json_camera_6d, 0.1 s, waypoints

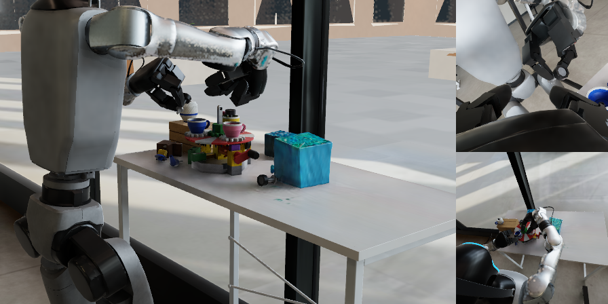R -39 -137 1379, -94 30 -15, -9 23 97, 46, tips -27 50 126, -28 105 119, -53 38 50. L -100 -104 1410, 72 70 5, 43 -38 -82, 6, tips 19 78 118, 20 89 121, 50 39 48. Camera 372, 1 -97 -22
{"right": {"position": [-0.039, -0.137, 1.379], "rotation": [-0.328, -0.925, 0.192, -0.085, 0.231, 0.969], "gripper": 0.046, "thumb": [-0.027, 0.050, 0.126], "index": [-0.028, 0.105, 0.119], "middle": [-0.053, 0.038, 0.050]}, "left": {"position": [-0.100, -0.104, 1.410], "rotation": [0.553, -0.609, 0.569, 0.425, -0.381, -0.821], "gripper": 0.006, "thumb": [0.019, 0.078, 0.118], "index": [0.020, 0.089, 0.121], "middle": [0.050, 0.039, 0.048]}}

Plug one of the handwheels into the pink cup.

{"right": {"position": [-0.043, -0.137, 1.379], "rotation": [-0.335, -0.922, 0.194, -0.104, 0.241, 0.965], "gripper": 0.042, "thumb": [-0.027, 0.049, 0.126], "index": [-0.028, 0.105, 0.119], "middle": [-0.053, 0.038, 0.050]}, "left": {"position": [-0.079, -0.108, 1.375], "rotation": [0.640, -0.707, 0.301, 0.135, -0.282, -0.950], "gripper": 0.000, "thumb": [0.019, 0.077, 0.119], "index": [0.021, 0.090, 0.122], "middle": [0.050, 0.039, 0.048]}}
